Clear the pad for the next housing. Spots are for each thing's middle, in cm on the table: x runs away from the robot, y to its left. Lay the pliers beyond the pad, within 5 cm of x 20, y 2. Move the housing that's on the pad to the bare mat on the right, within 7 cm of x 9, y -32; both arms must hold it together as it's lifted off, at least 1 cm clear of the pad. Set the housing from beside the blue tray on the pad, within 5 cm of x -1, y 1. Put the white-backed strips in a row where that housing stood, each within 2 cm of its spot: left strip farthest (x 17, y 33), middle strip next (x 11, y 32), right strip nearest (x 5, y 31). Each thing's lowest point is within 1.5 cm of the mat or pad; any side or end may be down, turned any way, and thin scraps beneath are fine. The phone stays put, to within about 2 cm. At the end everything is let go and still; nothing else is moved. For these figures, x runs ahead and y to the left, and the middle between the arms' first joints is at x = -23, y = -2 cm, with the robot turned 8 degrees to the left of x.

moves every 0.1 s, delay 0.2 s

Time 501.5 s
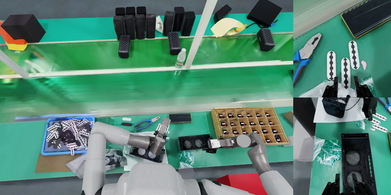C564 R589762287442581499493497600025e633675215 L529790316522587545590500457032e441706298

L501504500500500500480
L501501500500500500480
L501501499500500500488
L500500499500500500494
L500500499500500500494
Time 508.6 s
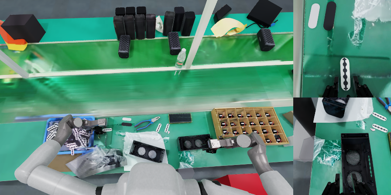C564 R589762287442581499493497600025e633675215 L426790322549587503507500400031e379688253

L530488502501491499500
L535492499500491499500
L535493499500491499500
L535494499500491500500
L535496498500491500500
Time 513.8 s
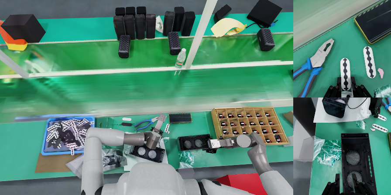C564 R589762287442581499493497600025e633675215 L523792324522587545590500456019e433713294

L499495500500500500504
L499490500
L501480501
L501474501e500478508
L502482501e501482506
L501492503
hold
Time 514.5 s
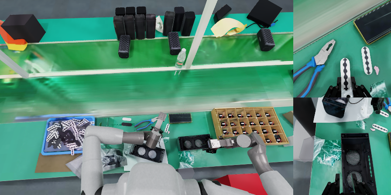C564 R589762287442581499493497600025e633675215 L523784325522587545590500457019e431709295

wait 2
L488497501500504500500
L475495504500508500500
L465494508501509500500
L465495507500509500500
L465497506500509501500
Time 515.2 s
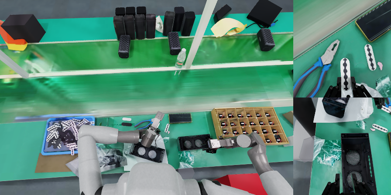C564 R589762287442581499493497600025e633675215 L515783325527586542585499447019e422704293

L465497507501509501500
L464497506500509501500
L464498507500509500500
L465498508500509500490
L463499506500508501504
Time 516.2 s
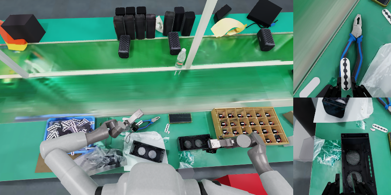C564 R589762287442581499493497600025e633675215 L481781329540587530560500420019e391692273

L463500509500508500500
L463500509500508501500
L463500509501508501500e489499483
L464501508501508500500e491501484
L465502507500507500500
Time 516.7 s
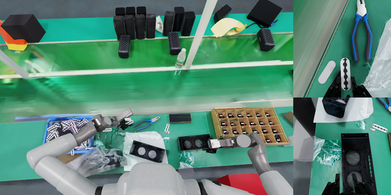C564 R589762287442581499493497600025e633675215 L464781332545587522543500410019e385687265

L464502508500508501500
L464502509500509500500
L463503509500508500500
L463503508500508501500
L464504508500508501500
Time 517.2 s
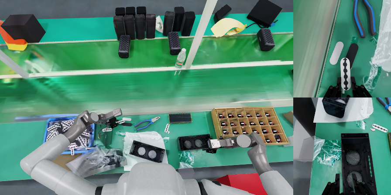C564 R589762287442581499493497600025e633675215 L447782334549586513527500404019e382687260

L465505509501508500500e500507501
L479504506501505500500e500507500
L483505504500503500500
L481505503500505500500
L479506504500505501500
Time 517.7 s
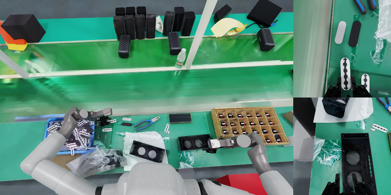C564 R589762287442581499493497600025e633675215 L434784336550586507514500401019e383688261

L487505503499503501500
L492507502
L495508501500501500500
L495509500
L496508501500501500500
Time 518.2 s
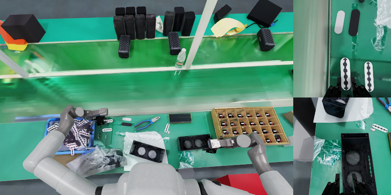C564 R589762287442581499493497600025e633675215 L427787338550587504508500400019e384690263

L496507501
L496507500500501500500
L496507500
L497506500500501500500
L499503500500501500514
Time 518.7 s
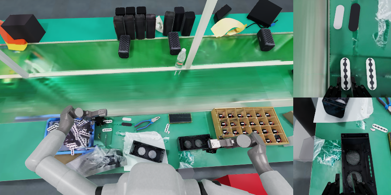C564 R589762287442581499493497600025e633675215 L425790338550587504507500400019e385691264

L499502500500501500513
L499501500500500500508
hold
hold
hold
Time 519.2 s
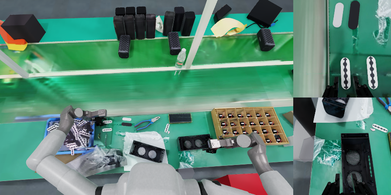C564 R589762287442581499493497600025e633675215 L425791338550586503506500400031e385691264

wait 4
L506490499500499501500
L512481499500497501500
L524482500500494500500
L532489499500492500500
L537493496500493500500
L537493496501492500500
L536494495501492500500e498505496
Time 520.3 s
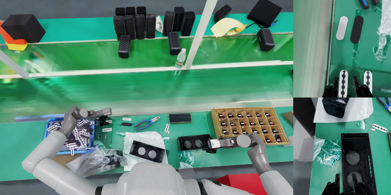C564 R589762287442581499493497600025e633675215 L436786337547588509519500402031e383689262

L536495494500492500500e500507499
L537496495499492499500
L537497495500492500500
L537497495500492500500
L538498493499493500500
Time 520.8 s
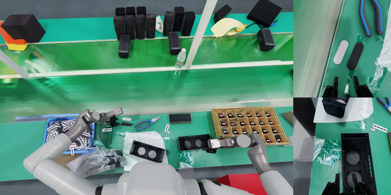C564 R589762287442581499493497600025e633675215 L453784336544588518536501407031e384691262

L538498495500493500500
L538498494500492500500e509517512
L538499494499492500500e511521512
L539499493499493499500
L539499494500492500500
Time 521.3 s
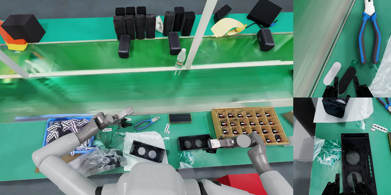C564 R589762287442581499493497600025e633675215 L471783335539589524552500414031e388697268

L538499494500492500500
L539499494499493499500
L538499495499492500500
L538500495499492500500
L538500495500492499500
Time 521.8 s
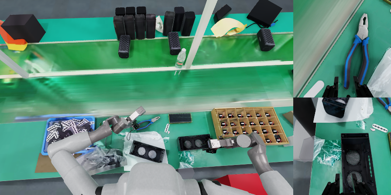C564 R589762287442581499493497600025e633675215 L488783333533589530566501424031e398707276

L537500496500492499500
L538500495499492500500
L537499496499491500500
L538499496500491500500
L537500496500491500500
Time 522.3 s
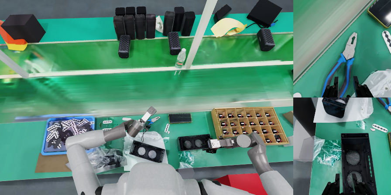C564 R589762287442581499493497600025e633675215 L506783331528590534577500436031e413715285

L537500495499492499500
L536500496499492499500
L536500496499491500500
L534500496499492500500e540492511
L530499496499493500500e534486511
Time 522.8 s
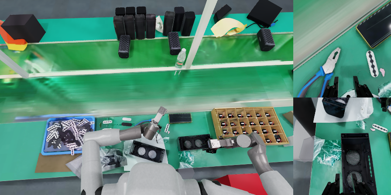C564 R589762287442581499493497600025e633675215 L524783330521590538587501450031e432719291

L521498501501495501500
L513499500
L510500500500497500500e513487506
L511500499500496500500e515485507
L511498502501498501500
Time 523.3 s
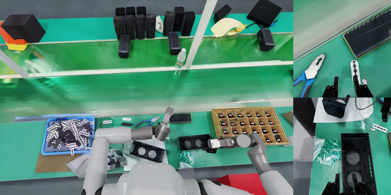C564 R589762287442581499493497600025e633675215 L534783328518591538591499459031e445717294

L509499500500498500500
L507499500
L508500499500498500500e510491503
L508500500e512490503
L508498502501498500500
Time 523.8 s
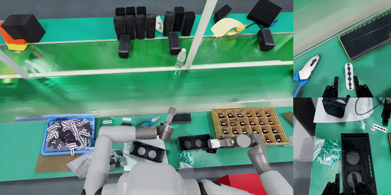C564 R589762287442581499493497600025e633675215 L538783328516591538593500462031e450713295

L505499501
L502500499
hold
hold
hold
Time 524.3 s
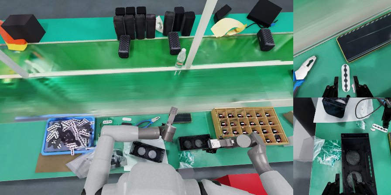C564 R589762287442581499493497600025e633675215 L540783328515591539593500464031e453712296

L501511500
L500522500
L499523499
L500518499
L501511500
L501507500
L501503500500500500481
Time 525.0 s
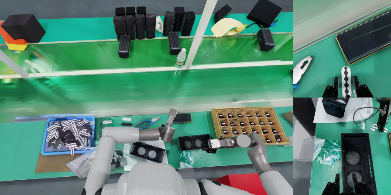C564 R589762287442581499493497600025e633675215 L540791328515591539593500464031e454715294

L501502500500500500481
L501501499500500500489
L501500500500500500494
L501500500500500500494
L500501500500500500494
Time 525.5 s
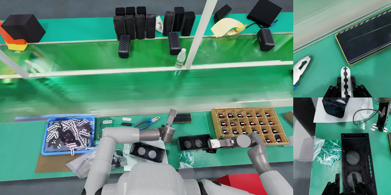C564 R589762287442581499493497600025e633675215 L540792328515591539593500464019e454715294

L500495500500500500504
L500489500
L501480501
L500475502
L500483502
L500493502
hold
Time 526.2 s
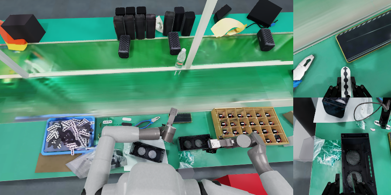C564 R589762287442581499493497600025e633675215 L540785328515591539593500464019e452712295

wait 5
L487498498500505500500
L475495496500509500500
L468495497500510500500
L468496495500511500500
L467497495500510500500
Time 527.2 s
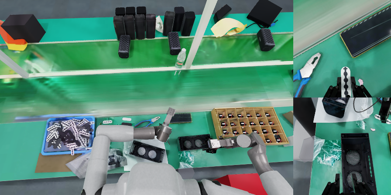C564 R589762287442581499493497600025e633675215 L532783326520591537589499454019e442710296

L467498495500510500500
L467498495501511501500e462484495
L466499495501511501500e462484492
L466499495500511500500
L466500495500510500500
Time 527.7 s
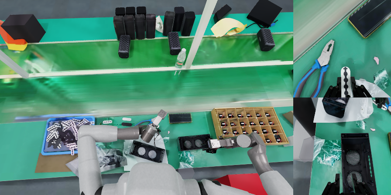C564 R589762287442581499493497600025e633675215 L516781323527591533578500437019e422704293

L466499495500510501500
L467500494500510501500
L467500495500510500500
L466501494499510500500e466496475
L465501495500510500500e468495474
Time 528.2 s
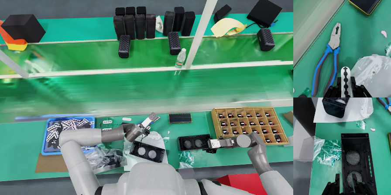C564 R589762287442581499493497600025e633675215 L500781320533591527563500423019e404699284

L467501494499509500500
L466501493499509501500
L466501495500510500500
L466502494500510500500
L466501495500510501500
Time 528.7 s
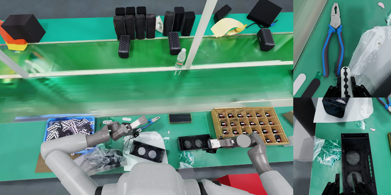C564 R589762287442581499493497600025e633675215 L483781317538591520546500411019e390694272

L467501495500510501500
L466501496500509500500
L465502496500509500500e486496473
L465502496500509500500e487498475
L467503495499509500500
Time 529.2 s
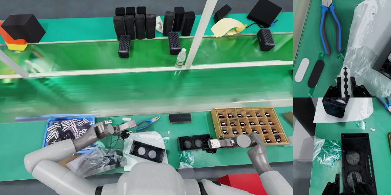C564 R589762287442581499493497600025e633675215 L466782314540591512527501404019e382688259

L466503496499510501500
L466504496500510500500
L466504497500509500500
L465505496500509501500
L466505496500509500500
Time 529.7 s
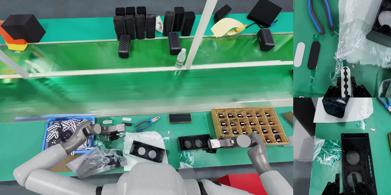C564 R589762287442581499493497600025e633675215 L450783310542591503508500400019e378687249

L479504497500505500500
L482505499500504501500
L482505497500506500500
L479506497500505500500e498505494
L486505498499503501500
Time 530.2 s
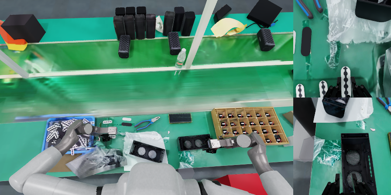C564 R589762287442581499493497600025e633675215 L438785309542591498495501400019e377687245

L492507499499502500500
L495509499
L494510498
L495508497500502501500
L496508498
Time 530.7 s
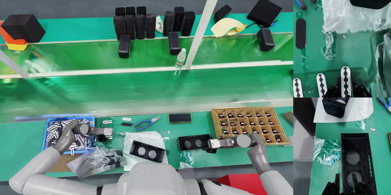C564 R589762287442581499493497600025e633675215 L434788308543590497491500400019e376688244

L497508499
L496508498499502500500
L496506498
L497504498499501501514
L499502498499500501513
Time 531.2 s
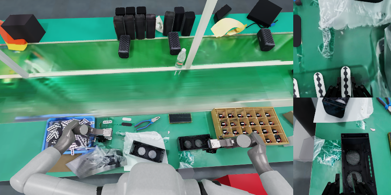C564 R589762287442581499493497600025e633675215 L432791308542591496489501401019e377688245

L500501499500500500508
hold
L500501498
L500501498
L500501499
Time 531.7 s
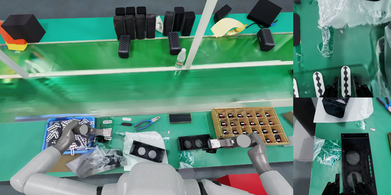C564 R589762287442581499493497600025e633675215 L432791308542591496489500401031e377688245

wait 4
L500489501
L500478501
L501470505
L502470506
L502470509
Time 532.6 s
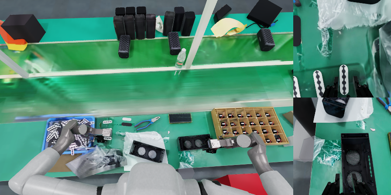C564 R589762287442581499493497600025e633675215 L431784307542591495488499401031e376687243

L502471511
L502471513
L502472513
L502472514
L502472514
